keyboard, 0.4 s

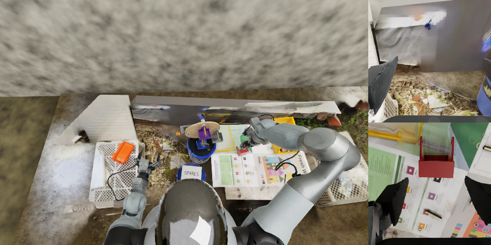R 360 1152 394, -6 100 3, 96 4 29, 64. L -203 1067 351, 13 29 95, 99 0 -14, 92. Camera 1267, -1 90 44, 100 2 0

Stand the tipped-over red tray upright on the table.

R> a2 f7 w4 k1 e1 l3 x1
